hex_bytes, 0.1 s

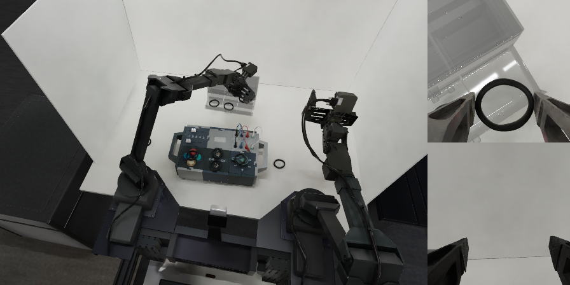R 353 603 584, 12 3 99, 99 6 -12, 67. L 132 849 815, 35 88 32, 69 -1 -72, 48. Camera 976, 0 83 56, 100 0 0

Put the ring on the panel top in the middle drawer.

8008008008008008000008077FF7FB800800800A65
